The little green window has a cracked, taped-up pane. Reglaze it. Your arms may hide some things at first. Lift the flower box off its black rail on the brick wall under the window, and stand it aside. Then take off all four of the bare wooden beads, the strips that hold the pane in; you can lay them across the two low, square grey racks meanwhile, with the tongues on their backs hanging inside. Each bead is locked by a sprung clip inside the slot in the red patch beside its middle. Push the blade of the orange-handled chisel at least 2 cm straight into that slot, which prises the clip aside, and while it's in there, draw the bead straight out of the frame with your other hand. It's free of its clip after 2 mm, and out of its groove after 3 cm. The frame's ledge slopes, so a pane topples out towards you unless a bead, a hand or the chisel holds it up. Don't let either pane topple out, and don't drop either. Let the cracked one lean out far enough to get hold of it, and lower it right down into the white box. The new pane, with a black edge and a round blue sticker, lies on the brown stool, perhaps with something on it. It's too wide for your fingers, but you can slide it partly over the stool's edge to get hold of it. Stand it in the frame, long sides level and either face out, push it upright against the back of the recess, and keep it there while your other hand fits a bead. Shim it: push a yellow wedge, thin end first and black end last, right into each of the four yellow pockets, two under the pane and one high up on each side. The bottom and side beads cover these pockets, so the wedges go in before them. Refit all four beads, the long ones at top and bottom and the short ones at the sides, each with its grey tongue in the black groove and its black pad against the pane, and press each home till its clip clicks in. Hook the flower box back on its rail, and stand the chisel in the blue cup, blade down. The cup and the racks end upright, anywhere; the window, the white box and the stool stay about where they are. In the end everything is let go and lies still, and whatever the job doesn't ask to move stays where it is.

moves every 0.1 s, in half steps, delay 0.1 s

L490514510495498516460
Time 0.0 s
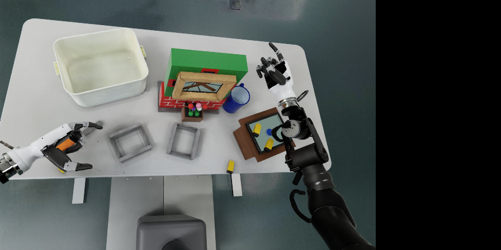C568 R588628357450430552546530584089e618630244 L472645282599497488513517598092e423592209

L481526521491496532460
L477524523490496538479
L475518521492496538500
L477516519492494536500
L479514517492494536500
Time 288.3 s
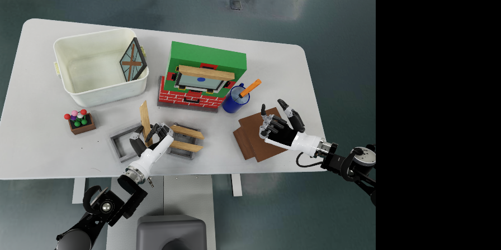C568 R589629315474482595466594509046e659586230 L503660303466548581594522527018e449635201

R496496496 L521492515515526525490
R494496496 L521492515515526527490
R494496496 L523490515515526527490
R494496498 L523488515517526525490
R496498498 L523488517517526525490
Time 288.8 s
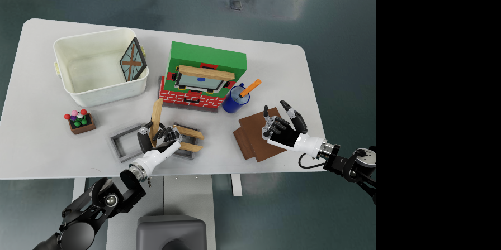C568 R590629315474482595466594509046e660585229 L510659306478529593591541509018e445632209

R496498498 L521490517515526525490
L521488519517526525490
L521488519517526525490
L523490517515526527490
L523488517517526527490
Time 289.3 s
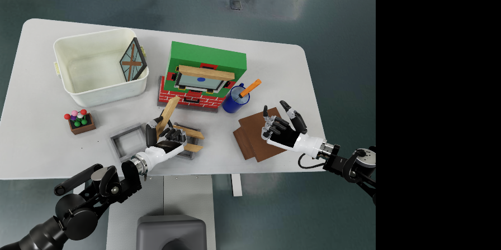C568 R589629314474482595465593509046e660585229 L516657309497513599579561495018e443628217

L521486519517526525490
L519488519517526525490
L519488519517526525490
L521488517517526527490
L521488517517524527490e498460552
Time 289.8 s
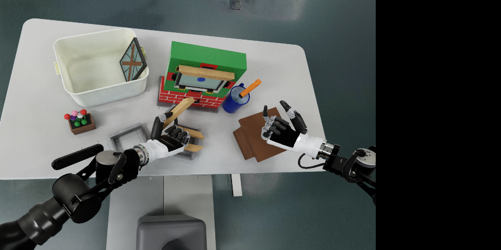C568 R589629314474482595465593509046e660585229 L522655311520501598561578487018e442622227

L521488517517524525490e498456552
L519480523519524525490
L521484519517526525490
L523488517517526525490
L525488517519526525490
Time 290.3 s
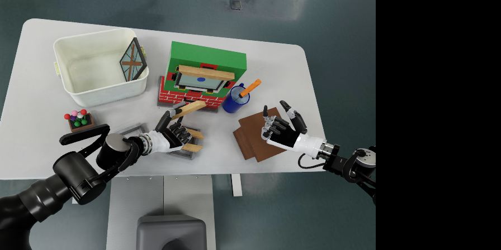C568 R589629314474482595465593509046e660585229 L528655314543495590538592487018e443613238

L527488513519526523490e516452547
L527490513517524521490e516450547
L515480519513514513490
L515484513511512513490
L516494507509514514490
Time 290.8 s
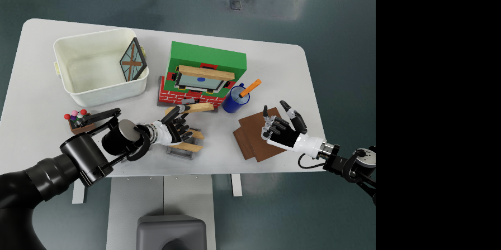C568 R589629314474482595465593509046e660585229 L533654316560493580518598494018e446605247

L516494507509514512490
L512494507508510508490
L510494506508510508490e513470521
L512496507507512512490e515464523
L513484513511512513490
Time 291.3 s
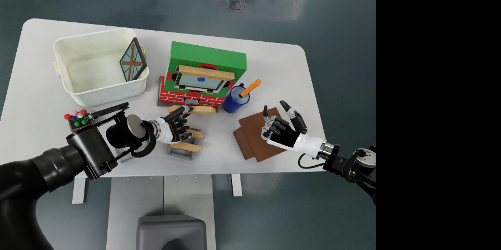C568 R589629314474482595465593509046e660585229 L536654316569496572507600499018e449600252

L512490509510510510490
L506496504504506504490
L504498502
hold
hold
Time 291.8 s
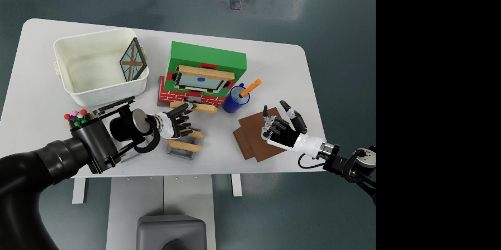C568 R589629314474482595465593509046e660585229 L537653318573497568502600503018e451597254

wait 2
L502498508
L501496512500498502490
L504496510
L504496506
L502498508e508486508
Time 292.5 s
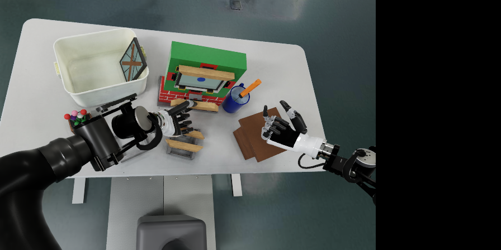C568 R589629314474482595465593509046e660585229 L537653319573497568501600503018e452596255

L502500510e510484510
L501492514
L502496510
L502500504
hold
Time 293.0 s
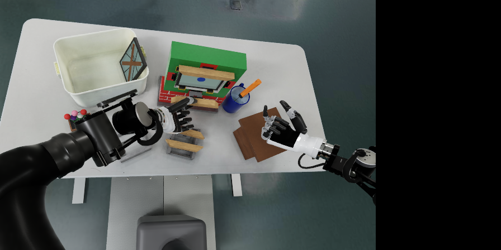C568 R589629314474482595465593509046e660585229 L537652322573497568501600503018e454594256

hold
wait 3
L500500502498502500490
L500500506
L500498510
L502500506
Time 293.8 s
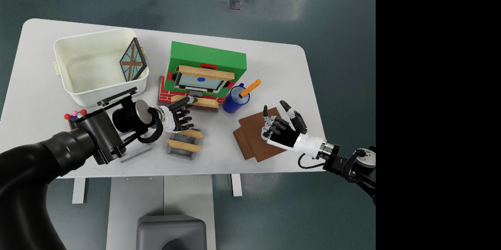C568 R589629314474482595465593509046e660585229 L538652323573498568501600502018e455594257

L502500506
L500500508
L500500506e508488506
Le506488504
L500498504
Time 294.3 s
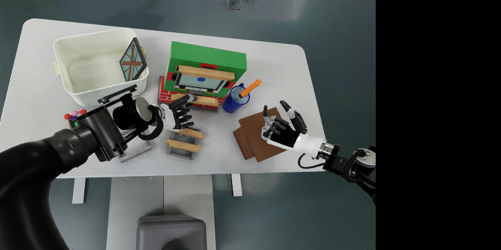C568 R589629314474482595465593509046e660585229 L538653324574498568501600502018e456593258

hold
hold
hold
hold
L502500510
L501500518
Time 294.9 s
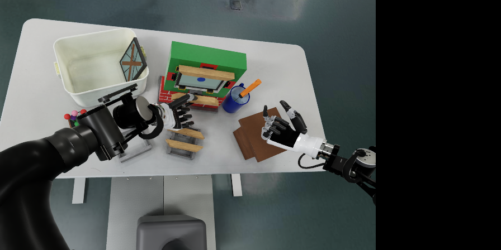C568 R589629314474482595465593509046e660585229 L538652325574498568501600502018e457593258

L501500514
L501500512
L499500512
L499500512
L500500510
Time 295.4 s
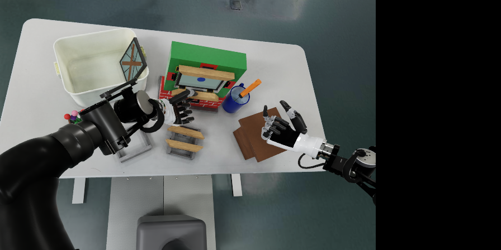C568 R589629314474482595465593509046e660585229 L538652328574498568501600502018e459593259

L502500510
L501500512
L499500512
L500500506
hold
